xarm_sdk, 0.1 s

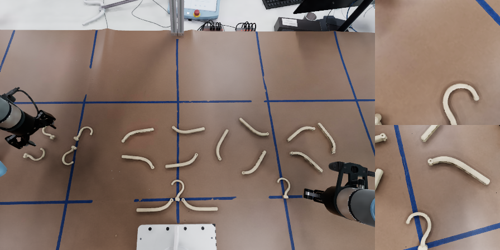R 200 -442 106, 15 -5 -99, -26 -97 1, 31. L 447 495 41, 0 0 -100, 73 -68 0, 88. Camera 190 -22 798, 36 -3 -93, -3 -100 2
right.set_servo_cartesian([200.3, -441.5, 106.4, 179.6, -8.8, -15.1])
right.set_gripper_position(303)
left.set_servo_cartesian([447.0, 495.3, 40.6, -179.9, -0.3, 47.2])
left.set_gripper_position(850)

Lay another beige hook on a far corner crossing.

right.set_servo_cartesian([200.4, -441.3, 106.5, 179.7, -8.8, -15.1])
right.set_gripper_position(301)
left.set_servo_cartesian([447.1, 495.0, 40.7, -179.9, -0.3, 47.1])
left.set_gripper_position(807)
